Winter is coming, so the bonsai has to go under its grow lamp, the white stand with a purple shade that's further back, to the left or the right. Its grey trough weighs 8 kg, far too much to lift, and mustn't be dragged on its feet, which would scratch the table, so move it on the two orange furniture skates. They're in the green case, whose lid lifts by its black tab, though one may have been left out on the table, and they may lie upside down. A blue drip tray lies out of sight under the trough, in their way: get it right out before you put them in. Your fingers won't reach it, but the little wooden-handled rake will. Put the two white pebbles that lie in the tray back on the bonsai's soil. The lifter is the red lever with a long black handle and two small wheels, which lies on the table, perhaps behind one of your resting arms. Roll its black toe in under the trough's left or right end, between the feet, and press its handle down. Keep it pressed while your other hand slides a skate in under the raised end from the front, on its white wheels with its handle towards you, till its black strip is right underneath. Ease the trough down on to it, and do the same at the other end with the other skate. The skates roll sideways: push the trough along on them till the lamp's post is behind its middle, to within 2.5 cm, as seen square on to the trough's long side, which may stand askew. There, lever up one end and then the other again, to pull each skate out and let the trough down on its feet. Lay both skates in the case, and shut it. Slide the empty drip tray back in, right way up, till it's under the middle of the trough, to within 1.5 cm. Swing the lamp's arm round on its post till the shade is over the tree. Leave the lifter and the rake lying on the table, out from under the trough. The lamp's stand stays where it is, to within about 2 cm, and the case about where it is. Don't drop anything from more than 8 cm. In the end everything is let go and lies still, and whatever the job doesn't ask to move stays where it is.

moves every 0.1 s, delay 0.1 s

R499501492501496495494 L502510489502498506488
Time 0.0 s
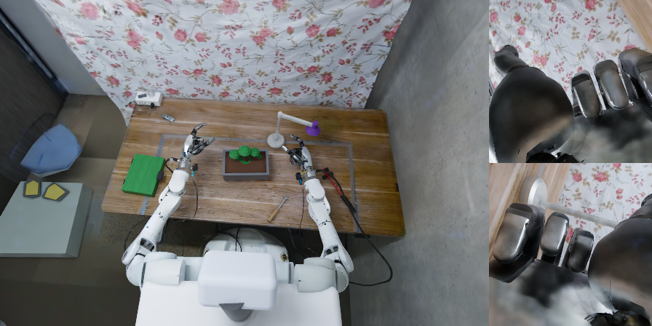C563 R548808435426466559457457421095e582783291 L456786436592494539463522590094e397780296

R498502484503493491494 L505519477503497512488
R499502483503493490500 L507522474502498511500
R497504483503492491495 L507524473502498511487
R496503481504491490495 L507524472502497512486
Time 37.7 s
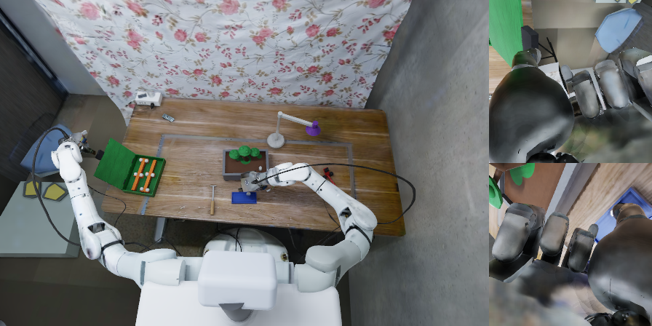C563 R504824383503600508599498484030e597753319 L319787417500600500427500568040e374750304

R496513493497499500500
R496514492497499499500
R496512493498499499500
R497510494498499500500
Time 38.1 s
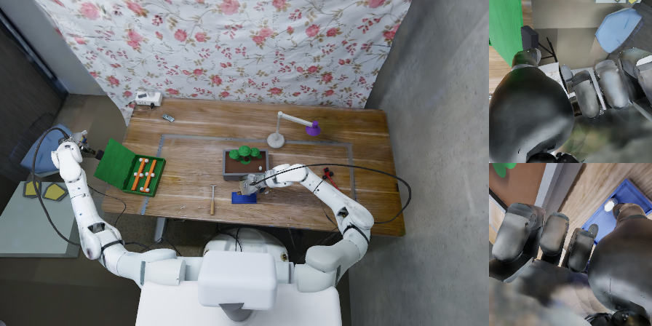C563 R502829380503600505599497485030e595754320 L319787417500600500427500568040e374750304

R498509495
R498508496498499500500
R497508495
R498507496
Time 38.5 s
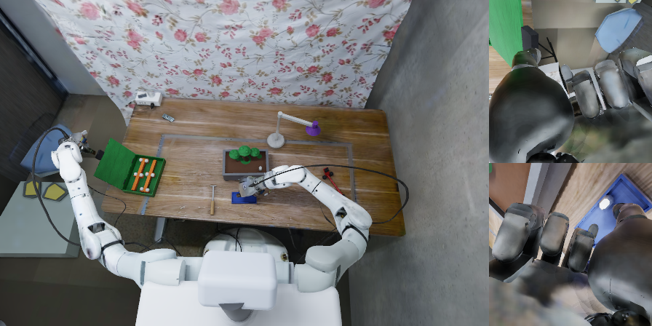C563 R501832379503600503599497486030e594755320 L319787417500600500427500568040e374750304

R498505497499499500500
R498503498
hold
hold
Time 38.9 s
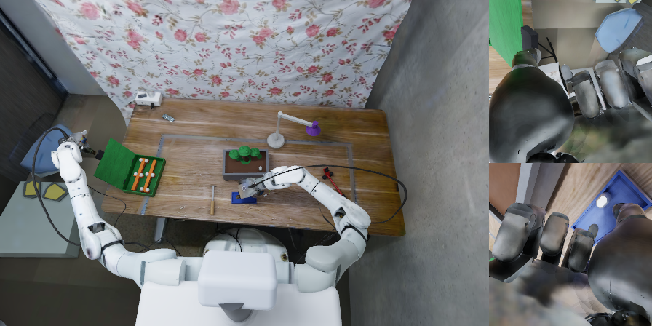C563 R501833378504600502599497487030e593756321 L319787417500600500427500568040e374750304

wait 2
R500505507
R501509513500501500500
R501508512
R500509507
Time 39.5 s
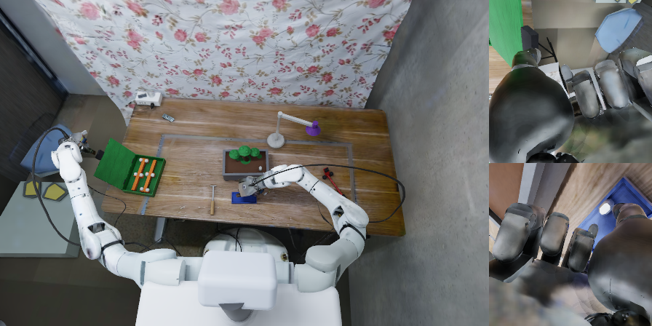C563 R501836381504600502599497487030e592756322 L319787417500600500427500568040e374750304

R500510503
R500508501
R500507500
R499508500
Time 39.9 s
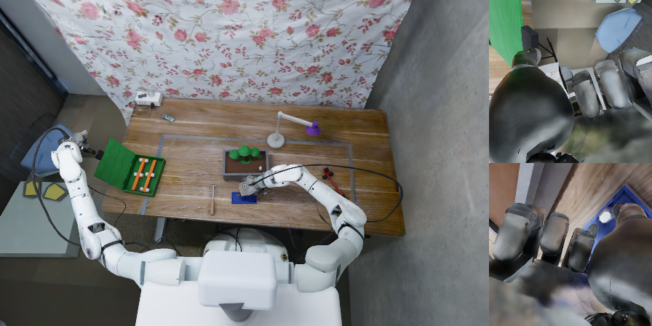C563 R501838382504600502599497487030e590757323 L319787417500600500427500568040e374750304

R500509499
R499506498
R499505499499500500495
R499505500500500500495
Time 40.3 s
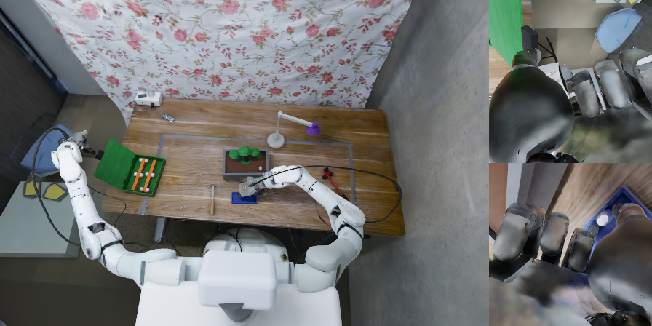C563 R501841382504600502599497487030e590758322 L319787417500600500427500568040e374750304

R500504500500500500492
R500502499500500500492
R500501499500500500492
R500501499500500500492
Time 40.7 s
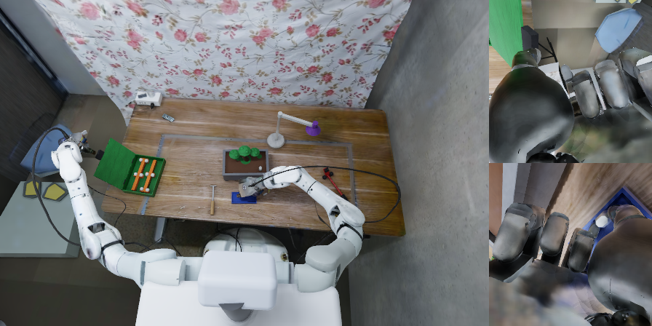C563 R501842383504600502599497487020e589758323 L319787417500600500427500568040e374750304

R500501500500501500493
R500501500500501500495
R501500499500500500495
R501500499500500500506
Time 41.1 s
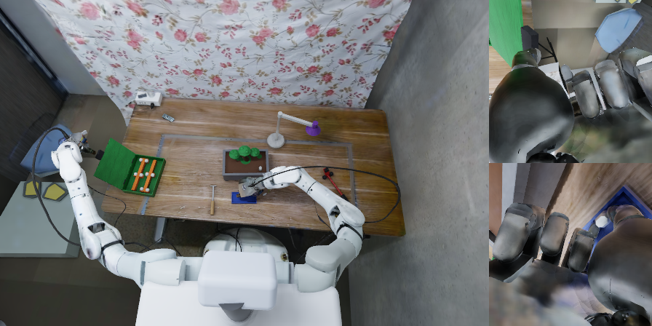C563 R501842382503600502599497486020e589758322 L319787417500600500427500568040e374750304

hold
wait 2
R501486501
R500471503501500500500
R497457516510499501500
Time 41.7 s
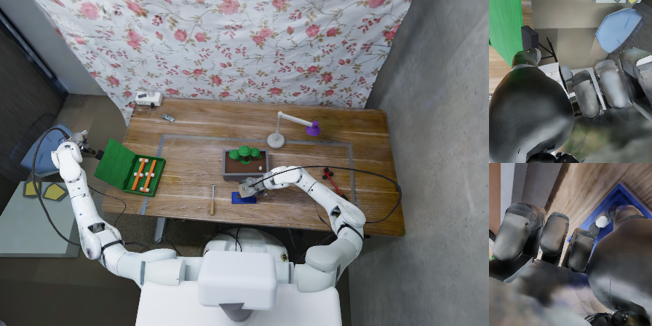C563 R501840381504600501599496486020e591757322 L319787417500600500427500568040e374750304

R495451526517499501500
R494455530519500501500
R493459532520500502500
R493470532518500502500
